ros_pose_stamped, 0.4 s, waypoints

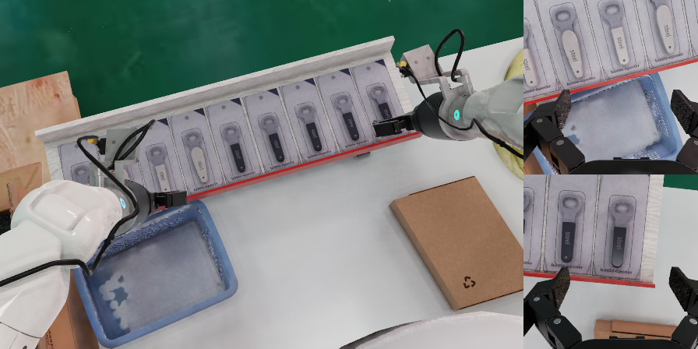R 552 -278 171, 39 6 -92, 10 -99 -2, 97. L 520 189 198, 29 -11 -95, -23 -97 5, 97. Camera 226 73 1201, 27 -7 -96, -27 -96 0
right_pose: {position: {x: 0.5521, y: -0.2775, z: 0.1709}, orientation: {x: -0.979, y: -0.048, z: -0.198, w: 0.019}}
right_gripper: {position: 0.0968}
left_pose: {position: {x: 0.5199, y: 0.1894, z: 0.1976}, orientation: {x: 0.982, y: -0.109, z: 0.151, w: 0.040}}
left_gripper: {position: 0.0968}

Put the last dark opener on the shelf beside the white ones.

finished: true
